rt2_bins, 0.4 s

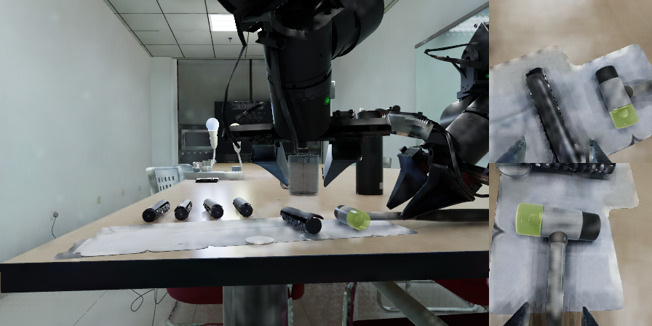R 394 -223 28, 4 70 -72, 98 13 17, 32. L 339 -80 69, 69 -15 -71, -20 -98 2, 40. Camera -46 -13 97, 100 2 -2, 2 -100 -1

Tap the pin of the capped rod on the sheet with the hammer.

0 128 128 122 128 128 128 164 128 128 128 128 128 128 139
